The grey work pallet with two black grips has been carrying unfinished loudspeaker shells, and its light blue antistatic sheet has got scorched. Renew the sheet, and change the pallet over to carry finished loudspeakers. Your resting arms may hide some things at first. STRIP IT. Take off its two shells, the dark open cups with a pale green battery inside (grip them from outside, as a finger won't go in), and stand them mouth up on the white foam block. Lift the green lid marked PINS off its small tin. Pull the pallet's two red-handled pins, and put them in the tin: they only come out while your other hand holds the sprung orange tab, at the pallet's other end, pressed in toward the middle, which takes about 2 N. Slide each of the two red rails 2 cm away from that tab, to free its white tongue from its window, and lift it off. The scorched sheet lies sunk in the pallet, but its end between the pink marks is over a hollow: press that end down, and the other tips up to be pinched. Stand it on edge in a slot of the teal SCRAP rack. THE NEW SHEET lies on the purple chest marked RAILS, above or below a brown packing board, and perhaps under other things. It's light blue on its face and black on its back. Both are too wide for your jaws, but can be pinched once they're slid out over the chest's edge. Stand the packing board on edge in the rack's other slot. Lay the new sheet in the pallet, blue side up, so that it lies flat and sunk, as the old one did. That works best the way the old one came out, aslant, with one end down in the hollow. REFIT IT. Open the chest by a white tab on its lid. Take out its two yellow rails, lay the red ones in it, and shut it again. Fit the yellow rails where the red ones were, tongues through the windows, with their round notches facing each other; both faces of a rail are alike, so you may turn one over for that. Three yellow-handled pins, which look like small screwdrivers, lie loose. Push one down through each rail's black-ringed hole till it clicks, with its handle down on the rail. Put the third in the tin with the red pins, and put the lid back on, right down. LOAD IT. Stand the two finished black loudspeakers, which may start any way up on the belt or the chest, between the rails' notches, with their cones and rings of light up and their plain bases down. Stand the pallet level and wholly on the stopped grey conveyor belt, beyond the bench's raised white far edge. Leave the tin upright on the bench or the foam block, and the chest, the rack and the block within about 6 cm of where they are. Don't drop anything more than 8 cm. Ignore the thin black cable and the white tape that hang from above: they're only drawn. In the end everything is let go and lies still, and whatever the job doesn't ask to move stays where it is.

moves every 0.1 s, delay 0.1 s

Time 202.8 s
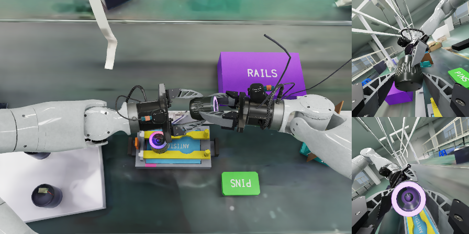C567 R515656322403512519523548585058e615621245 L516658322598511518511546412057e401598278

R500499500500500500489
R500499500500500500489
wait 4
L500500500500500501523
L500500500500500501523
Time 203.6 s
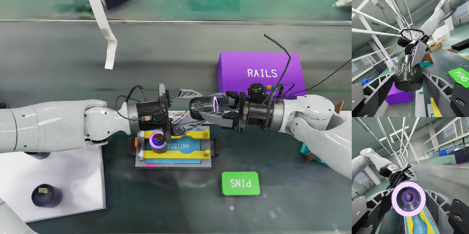C567 R515656322403512519523549584058e615621245 L516658322598512518511546412060e401598278

L500500499500500500516
hold
hold
hold
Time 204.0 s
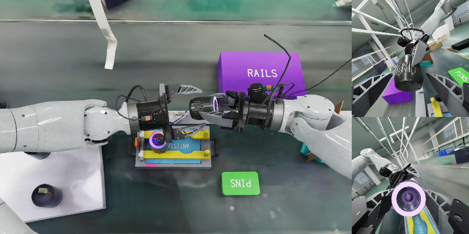C567 R515656322403512519523549584058e615621245 L516657322598512518511546412078e400597278

hold
L492499499
L484498498
R499504499501498496490 L463496496
R498508497502497493490 L447495494
R495515495504493485490 L453497499494496516500
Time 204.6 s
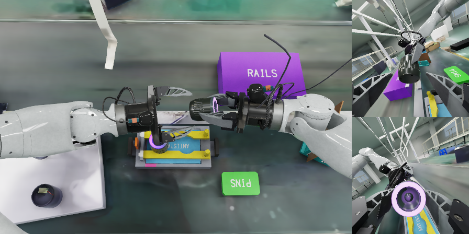C567 R515658321403515518523547585058e615621246 L506657319598512517510546412078e395595271

R492522493505490478490 L466500501488494532500
R489524492506488473490 L473493500488496536500e509449463
R488528490507487469490 L473495500488496537500e522451474
R487528489508486468490 L473495502488495537500
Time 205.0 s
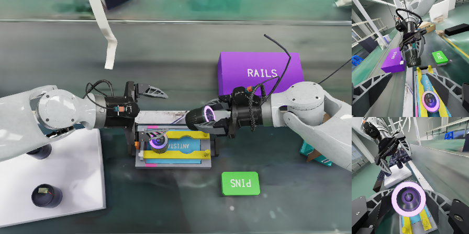C567 R513669318412547507524532592058e612618251 L491659318582555517500529404078e394581256

R487528489507485468490 L473494504488495537500
R487529488507485468490 L475495505489495534500
R487530488507485468490e472486543 L478495505490496532500
R488527489506486471490e468487542 L485496504493497522500
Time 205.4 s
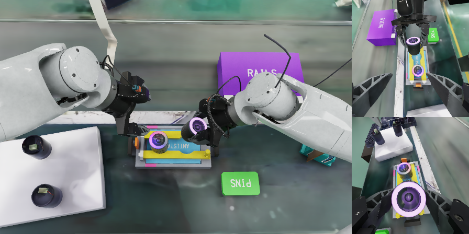C567 R510682314443582500516511598058e605612265 L479659318542590505498507400078e411564255

R488524490505487475490 L492497505496498513500
R492518492504491482490 L496500502497499506500
R494512494502494488490
R498506498501497494490e486488509
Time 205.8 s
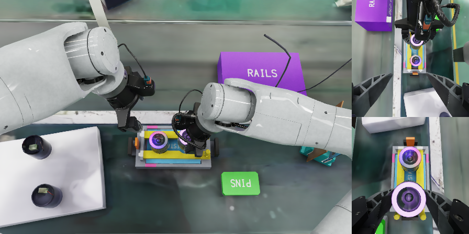C567 R507690310471596500503501600058e593607278 L476658318526596500499500400078e422560257

R499502500e493490503
R502500502
hold
hold
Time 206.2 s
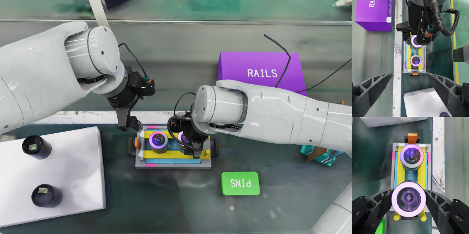C567 R506691310474597500501500600058e590605279 L476658319526596500499500400078e422560257

hold
R500504502 L497505499
R500507503 L494511498500500501500
R501510502 L486527494500500502500
R501512500e493492504 L480539492500500503500
R500512500e492490504 L474550488499500503500
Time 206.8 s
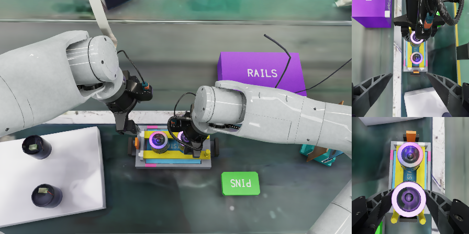C567 R506694311474596500501500600058e590605280 L473665318524597501499501400078e421561259

R503511501 L472555487499500504500
R501508501 L474553485498499504500
R500507499 L477547486498499503500
R500504499500500499514e494492502 L484532490
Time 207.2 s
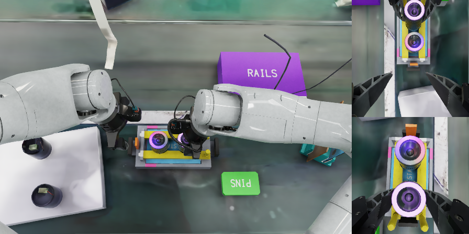C567 R506697311474597500501500600058e588603281 L462685314518598501499501400078e419566264

R501502499500500499513e493489501 L489521493
R502500501501500499510 L495510497
L498504497
hold
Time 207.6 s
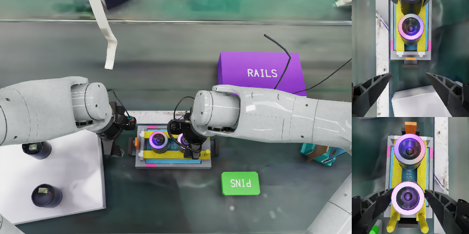C567 R506698311475597501501499600069e586601281 L459692312517598500499500400078e418569267

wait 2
R502493499
R503487500
R508473501500500500509
R513463501500500500509
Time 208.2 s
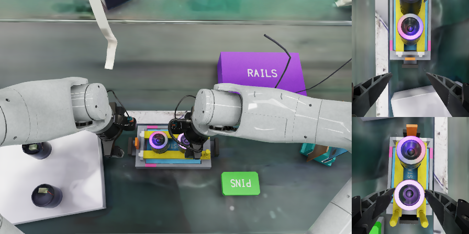C567 R508695310475597500501501600071e588599279 L459692312518598500499500400078e418569267

R533473503501500498506e517478473
R552488501501500496500e523485468
R556504500501501495500
R548513500501501496500
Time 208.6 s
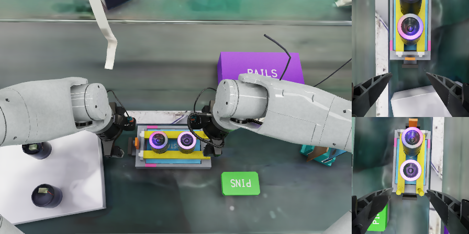C567 R522687311479598500500500600078e594593271 L459692312518598500499500400078e418569267

R531516498
R518513498499501498500
R508507499
R503503500
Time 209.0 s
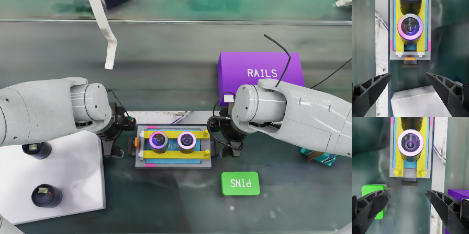C567 R534692311483598500501500600078e599594266 L459692312518598500499500400078e418569267

hold
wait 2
R499506500 L501506500
R498512500 L501512500
R496524499 L503524498
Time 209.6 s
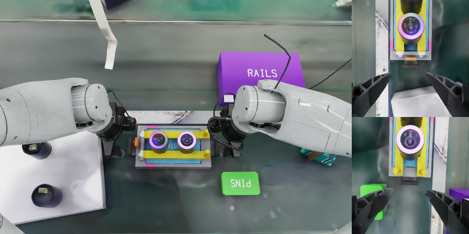C567 R534694311483599500501500600078e599595267 L459694312518598500500500400078e418570269

R494534499 L505533498500501501500
R494534497 L506533497
R494529497 L506529498
R495522498 L504522500
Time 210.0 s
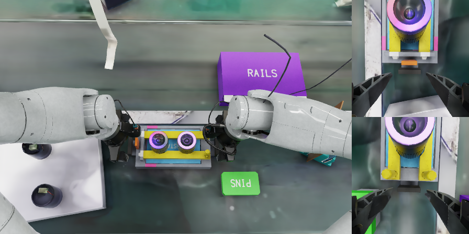C567 R532705311483599500501500600078e597600271 L460705311517598500499500400078e419575276

R496517498 L504517499
R498509499500500501462 L503509500500501500462
R499503500500500501462 L502503500500501500462
R500500501500500500475 L501500502500501500475
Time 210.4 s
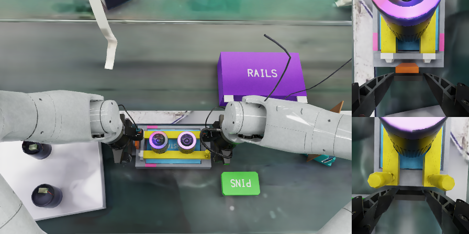C567 R531711310482598500501500600061e595603274 L461711311517598500499500400060e421579280

R500500500500500500485 L501500501500501500486
R500500500500500500485 L501500501500501500485
R500500500500500500485 L501500501500500500485
hold
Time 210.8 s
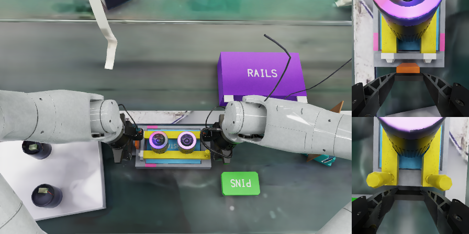C567 R531711311482598500501500600056e595602274 L461711311517598500499500400056e421579280

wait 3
R500493500 L501493501
R500486500 L501486501
R499480509 L499480509
R497478517 L498478517
R495486535 L496486536
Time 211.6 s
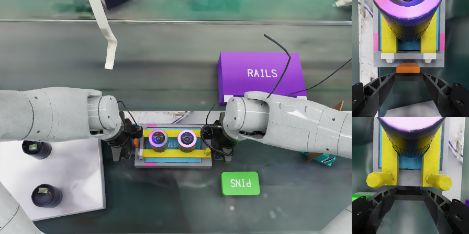C567 R531706311482598499501501600056e595601274 L461706312517598498499498400056e421577278

R493494548 L494494549
R493498554 L493498555
R492499553 L493499554
R492499554e472514525 L492500555
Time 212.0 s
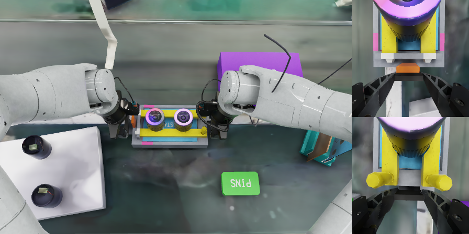C567 R528704329482598499501501600056e586600281 L458704329518598499499499400056e423581282

R492500554e471518524 L492500554
R491500554 L492500554
R492500554 L492500554
R492499552 L493499553
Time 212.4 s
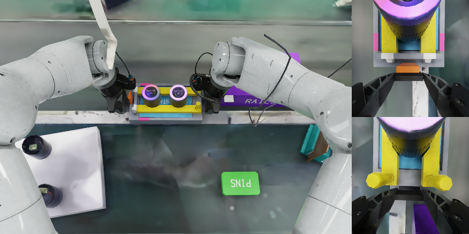C567 R524704349482598499500501600056e573607290 L455704350518598498499499400056e428591290

R493499550 L493499551
R495506536 L495507537
R497514522 L497515523
R498516508 L498516508
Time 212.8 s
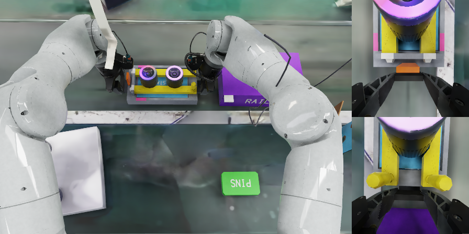C567 R522706366482598500500500600056e558615296 L452706366518598499499500400056e433604296

R499513504 L499513503
R500508502 L500509502
R500506502 L500506502
R500501502 L500501503
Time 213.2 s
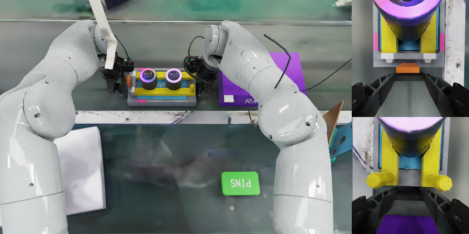C567 R521711367482598499500501600056e555620297 L452711367517598499499499400056e434610297

R500500503 L500499502
R500500503501500500523 L500499502501500500524
R500500503501500500523 L500499502501500500524
R500499501501500500518 L500499501500500500518
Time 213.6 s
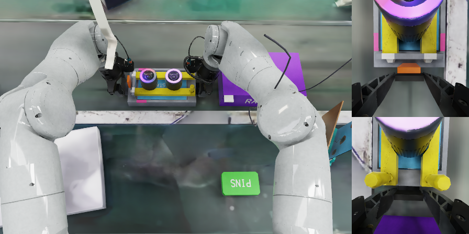C567 R521712367482598500501500600068e554621297 L452711367517598500499500400068e434610297

hold
hold
hold
hold
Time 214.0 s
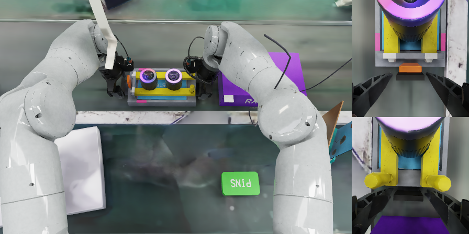C567 R521712367482598500500500600078e555620297 L452711367517598500499500400078e434610297

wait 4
R501492500 L499492500
R503484500 L497484500
R509466495 L490465496
R514452489 L483452491
R521450479 L475451481
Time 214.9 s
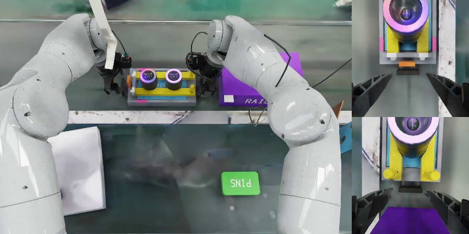C567 R524703365482598500501500600078e560614295 L450702366518598499498499400078e432603295

R525457469 L470459470
R520471473 L476472473
R513481483 L485482482
R505492492 L493493492
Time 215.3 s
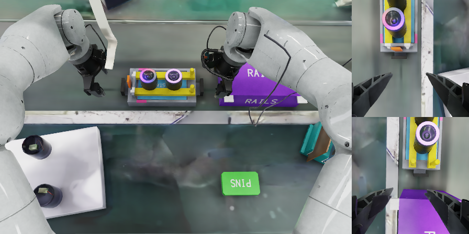C567 R532688356482598500501500600078e574600288 L441688356518598499499500400078e423588287

R503497497 L496497498
R500500499
Re502505501
hold
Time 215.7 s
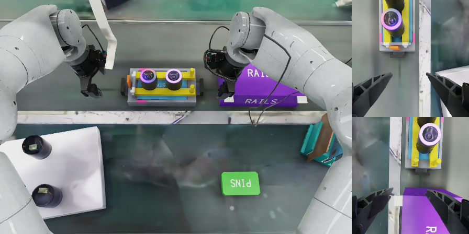C567 R533687355482598501500499600078e576599287 L440687355518598500499500400078e422586285

R499502499
hold
hold
hold
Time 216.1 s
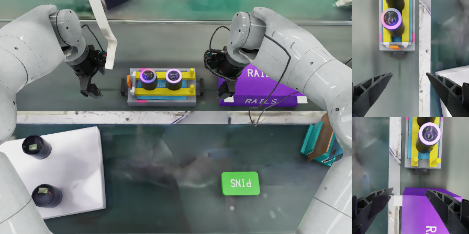C567 R533687355482598501501500600078e576599287 L440687355517598500499500400078e422586285

hold
hold
hold
hold
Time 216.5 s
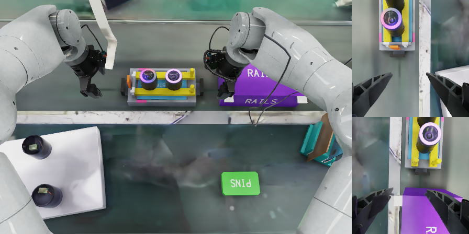C567 R533687355482598500500500600078e576600287 L440687355517598500499500400078e422586285

hold
hold
hold
hold
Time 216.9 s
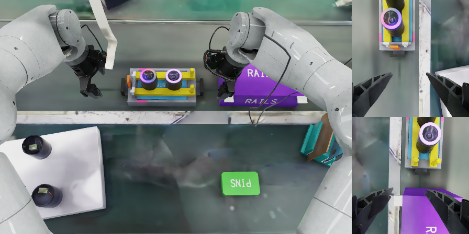C567 R533687355482598500500500600078e576600287 L440687355517598500499500400078e422586285

hold
hold
hold
hold
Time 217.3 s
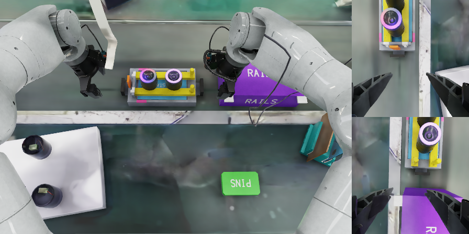C567 R533687355482598500500500600078e576600287 L440687355517598500499500400078e422586285

hold
hold
hold
hold
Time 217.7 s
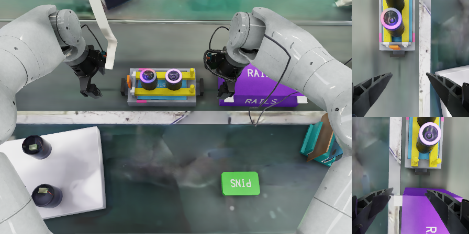C567 R533687355482598500500500600078e576600287 L440687355517598500499500400078e422586285

done
